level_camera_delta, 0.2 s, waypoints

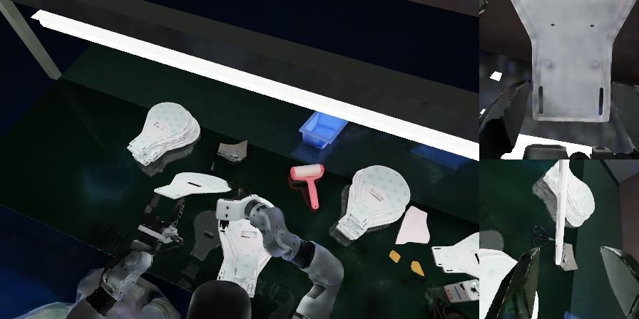R -24 769 327, -60 53 60, 15 -67 73, 53. L -173 733 304, 38 -12 92, -88 25 40, 69. Camera 1079, 1 87 49, 100 -1 0

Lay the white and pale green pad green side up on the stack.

R495507504500501501488 L500500500500500500459
